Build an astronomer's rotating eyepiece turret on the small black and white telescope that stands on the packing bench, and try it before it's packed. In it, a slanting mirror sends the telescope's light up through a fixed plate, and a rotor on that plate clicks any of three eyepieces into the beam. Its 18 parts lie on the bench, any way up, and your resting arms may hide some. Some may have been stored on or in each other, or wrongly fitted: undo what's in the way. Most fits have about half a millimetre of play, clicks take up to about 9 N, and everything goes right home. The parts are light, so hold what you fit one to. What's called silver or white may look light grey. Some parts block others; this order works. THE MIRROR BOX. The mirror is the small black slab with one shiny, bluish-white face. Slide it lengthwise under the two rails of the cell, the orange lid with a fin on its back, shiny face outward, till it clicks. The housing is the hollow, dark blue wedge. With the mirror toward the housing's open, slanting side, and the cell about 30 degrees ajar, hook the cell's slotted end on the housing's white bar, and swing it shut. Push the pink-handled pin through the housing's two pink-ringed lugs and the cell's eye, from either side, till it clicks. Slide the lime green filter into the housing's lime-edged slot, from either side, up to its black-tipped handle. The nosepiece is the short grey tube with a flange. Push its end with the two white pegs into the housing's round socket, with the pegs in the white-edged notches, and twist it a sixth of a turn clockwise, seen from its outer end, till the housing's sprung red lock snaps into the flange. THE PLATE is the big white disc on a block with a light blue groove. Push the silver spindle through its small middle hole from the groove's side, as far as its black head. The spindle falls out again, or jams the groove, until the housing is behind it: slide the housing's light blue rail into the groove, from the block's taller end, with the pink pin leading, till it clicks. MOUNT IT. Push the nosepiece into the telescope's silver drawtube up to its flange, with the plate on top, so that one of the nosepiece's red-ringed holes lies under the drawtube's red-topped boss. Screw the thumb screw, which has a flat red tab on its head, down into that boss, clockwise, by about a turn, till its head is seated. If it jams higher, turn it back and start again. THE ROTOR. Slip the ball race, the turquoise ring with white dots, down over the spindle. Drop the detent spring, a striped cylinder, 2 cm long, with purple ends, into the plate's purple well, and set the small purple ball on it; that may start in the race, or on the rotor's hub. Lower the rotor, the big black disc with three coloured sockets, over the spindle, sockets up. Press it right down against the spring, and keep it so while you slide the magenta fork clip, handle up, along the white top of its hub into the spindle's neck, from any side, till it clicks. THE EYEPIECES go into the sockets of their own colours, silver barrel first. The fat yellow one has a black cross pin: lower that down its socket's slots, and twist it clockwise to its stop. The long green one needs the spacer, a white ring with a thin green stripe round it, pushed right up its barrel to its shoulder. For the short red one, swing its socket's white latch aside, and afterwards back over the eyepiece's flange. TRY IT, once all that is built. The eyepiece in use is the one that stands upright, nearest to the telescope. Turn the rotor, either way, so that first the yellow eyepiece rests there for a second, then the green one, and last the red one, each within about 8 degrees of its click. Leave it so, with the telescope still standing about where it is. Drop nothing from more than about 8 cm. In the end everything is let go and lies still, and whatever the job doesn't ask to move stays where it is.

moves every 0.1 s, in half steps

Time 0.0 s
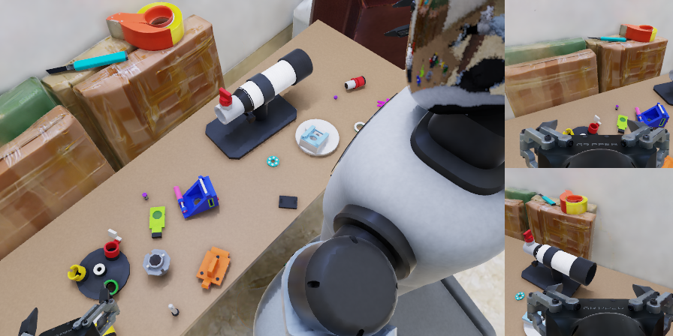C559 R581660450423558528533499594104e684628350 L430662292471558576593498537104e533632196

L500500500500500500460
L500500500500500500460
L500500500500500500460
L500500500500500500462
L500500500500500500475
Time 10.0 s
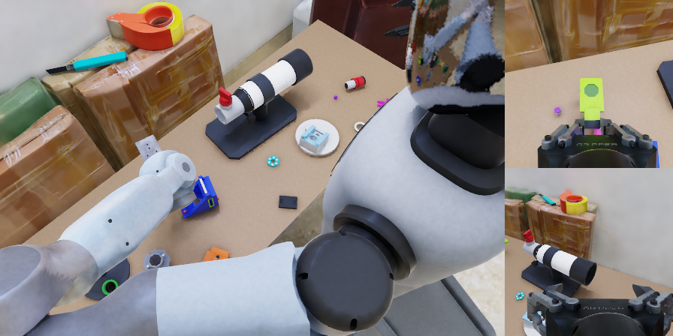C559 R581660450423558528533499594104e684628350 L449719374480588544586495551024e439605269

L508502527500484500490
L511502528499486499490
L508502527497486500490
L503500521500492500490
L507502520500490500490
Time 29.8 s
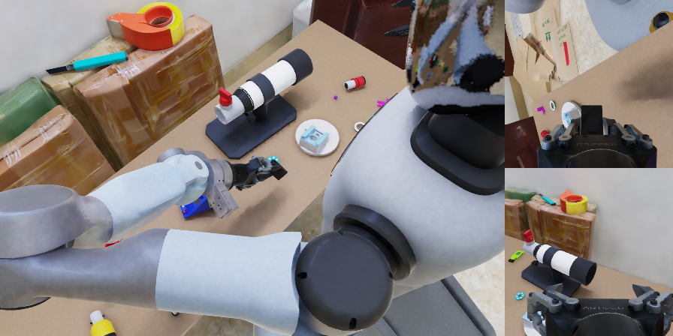C559 R581660450423558528533499594104e686609351 L518714379565562544438577483034e439605288

Re500490500 L479486503528520502490
Re500490500 L479482503528520502490
L477484504527520503490
L477482504527522503490
L479482503525520502490
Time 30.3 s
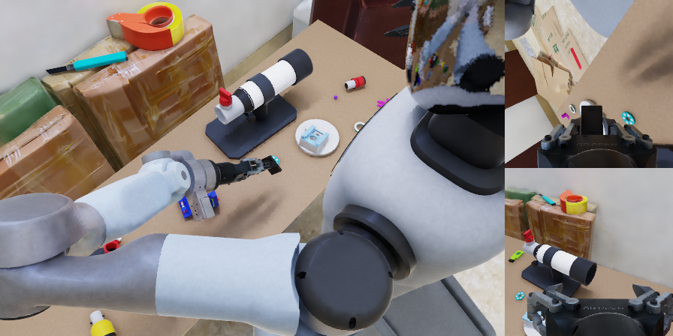C559 R581660450423558528533499594104e686608351 L514709379574551544437576516034e438606286

L479482503524518503490
L484488503518512503490
L484488503515510502490
L487486501515512502490
L486486502515512502490
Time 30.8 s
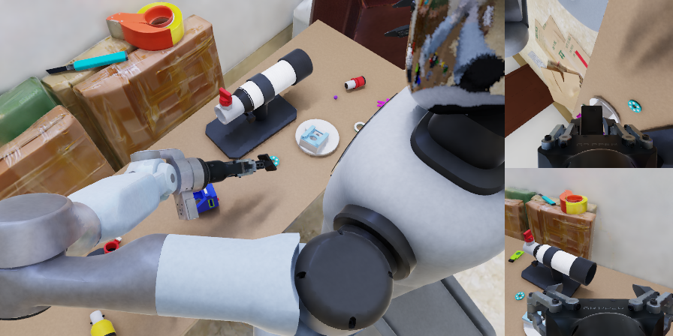C559 R581660450423558528533499594104e686607351 L512705379579545542440571536034e438607286

L487488503513510502490
L488490505510510502490
L491490505510510502490
L490490506511508504490
L490490504510508502490
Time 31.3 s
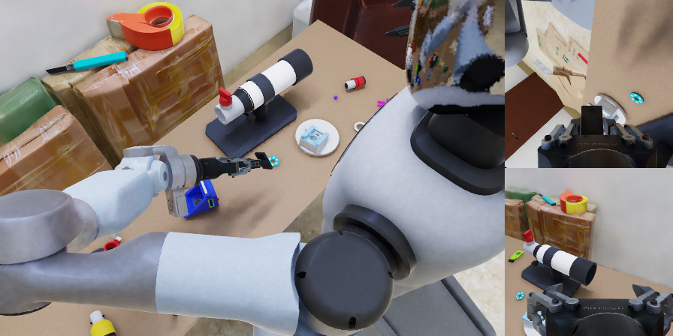C559 R581660450423558528533499594104e686607351 L510703379582543539442566548034e438606287

L491488502510508502490
L490490504510506502490
R500500500500500500460 L493490504508506501490
R500500500500500500460 L491492502508508501490
R500500500500500500460 L493492504510508502490
